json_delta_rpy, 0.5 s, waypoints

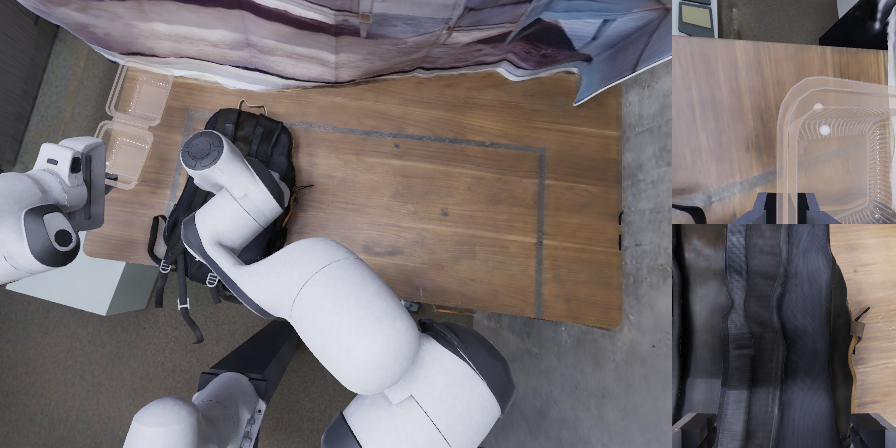R 514 243 138, -1 0 -100, -10 -100 0, 78. L 506 565 160, 43 -8 -90, 89 -14 43, 2. Camera 356 18 883, 15 2 -99, 12 -99 0

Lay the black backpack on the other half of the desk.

{"right": {"position": {"x": 1.0, "y": 33.4, "z": -30.5}, "rotation": {"roll": -0.1, "pitch": -0.4, "yaw": 0.0}}, "left": {"position": {"x": -0.4, "y": 2.2, "z": 0.7}, "rotation": {"roll": 0.0, "pitch": 0.0, "yaw": 0.2}, "grip": 0.00}}
